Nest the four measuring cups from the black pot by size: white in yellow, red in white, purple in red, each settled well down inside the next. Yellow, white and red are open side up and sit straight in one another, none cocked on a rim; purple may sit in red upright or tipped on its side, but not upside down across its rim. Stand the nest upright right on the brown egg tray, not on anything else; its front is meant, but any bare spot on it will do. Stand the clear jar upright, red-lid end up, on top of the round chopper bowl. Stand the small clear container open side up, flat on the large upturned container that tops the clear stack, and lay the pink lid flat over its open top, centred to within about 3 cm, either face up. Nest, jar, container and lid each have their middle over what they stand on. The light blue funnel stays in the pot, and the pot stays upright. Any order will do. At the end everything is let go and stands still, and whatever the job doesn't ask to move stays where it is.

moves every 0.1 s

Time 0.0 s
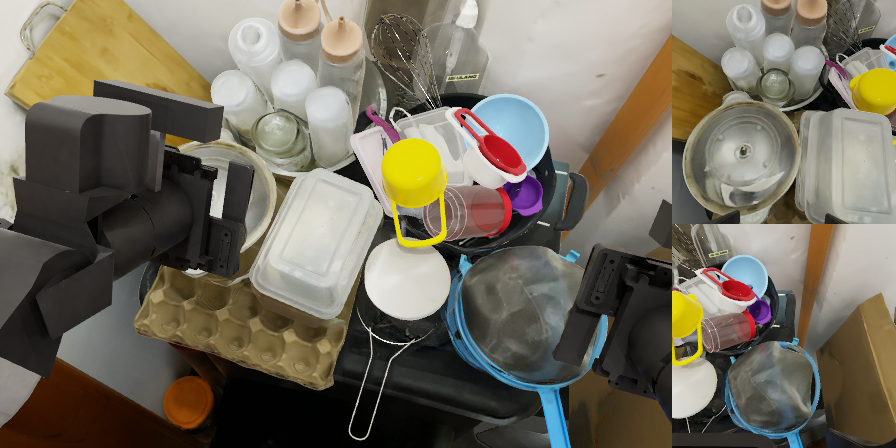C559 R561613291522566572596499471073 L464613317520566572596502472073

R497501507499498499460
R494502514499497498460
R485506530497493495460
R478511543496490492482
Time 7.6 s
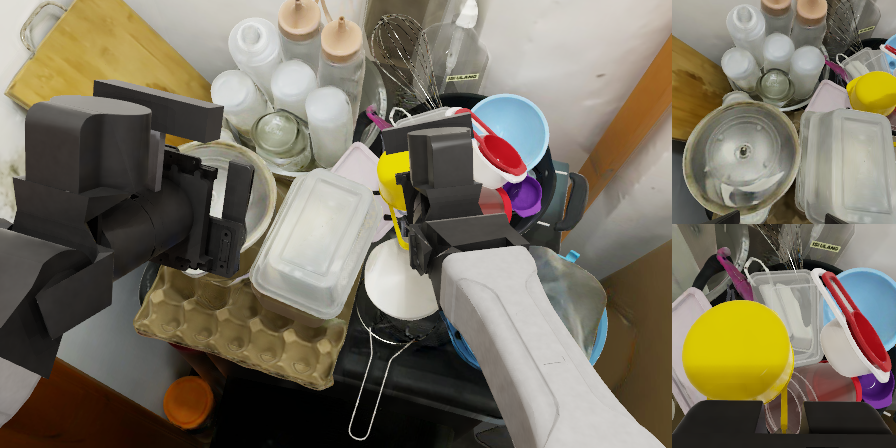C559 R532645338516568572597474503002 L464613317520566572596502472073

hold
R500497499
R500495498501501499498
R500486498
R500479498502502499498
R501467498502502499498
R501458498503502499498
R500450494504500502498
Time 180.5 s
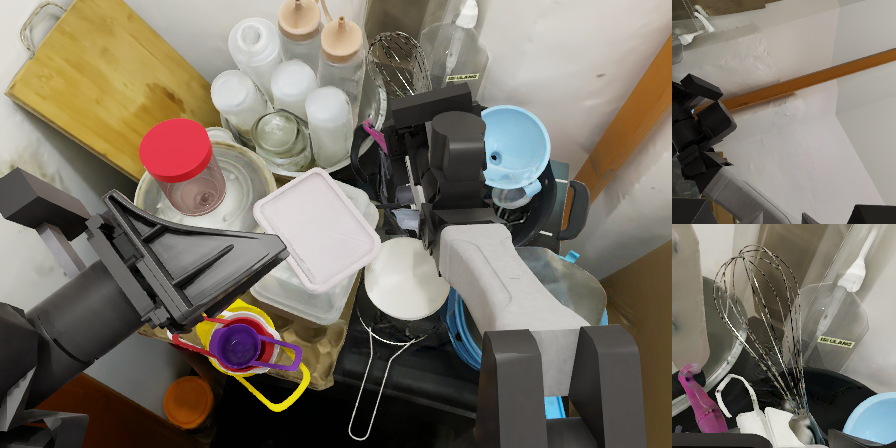C559 R533650374500533594597476509074 L488583295577484561506405468034

R482480509505497497500
R480475509506497497500
R479471510507496498500
R479465511508495499500
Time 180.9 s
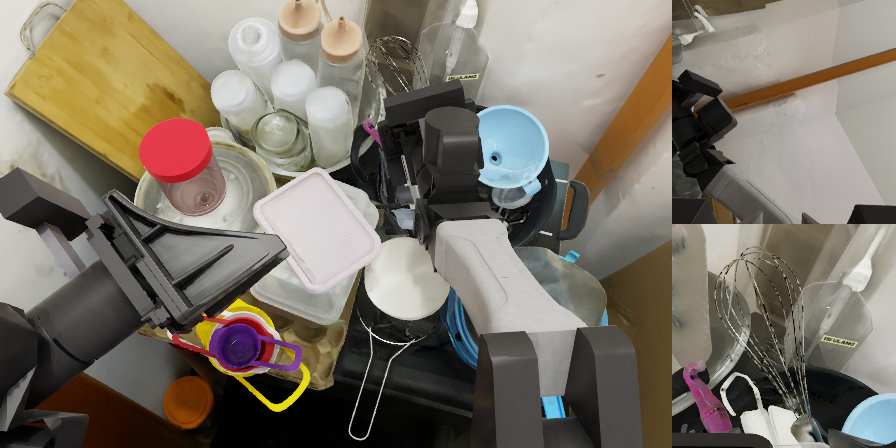C559 R532650374500536593596474510074 L488583295577484561506405468034

R479459511509494500500
R479452511510493500500
R479444511511493501500
R479434510512492502500
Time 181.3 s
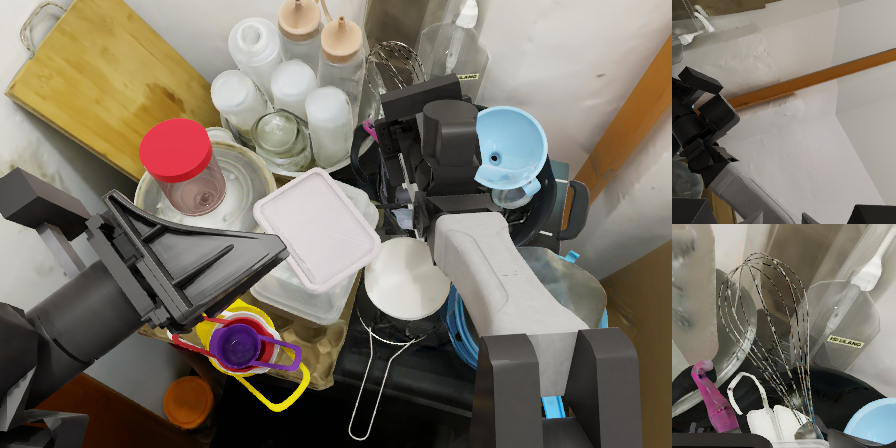C559 R530649374498540592596474513074 L488583295577484561506405468034

R479424508513492502500
R481426509515493502500
R483428510516495502500
R485431512517496501500
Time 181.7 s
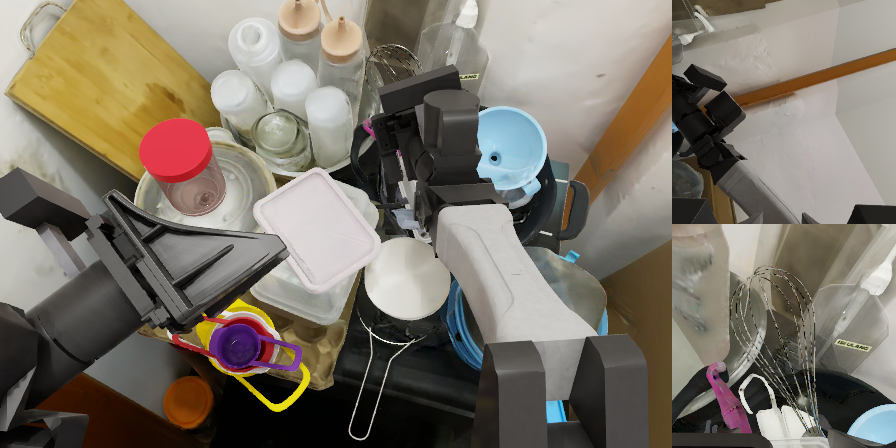C559 R529647373494543590596476517074 L488583295577484561506405468034

R486422511518496502500
R487423511518496502500
R487423512519496502500
R488426513519497502500
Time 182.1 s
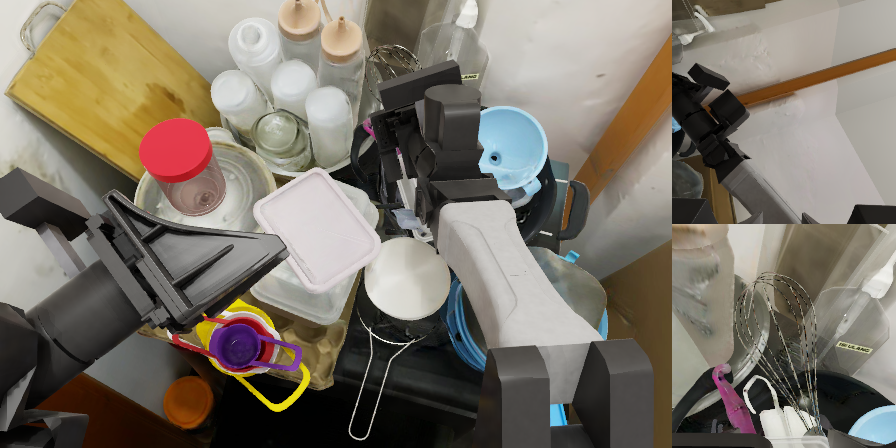C559 R528645372493544589595477519074 L488583295577484561506405468034

R489429514520497502500
R489430514519498501500
R489419512520497502500
R490422511519497502500
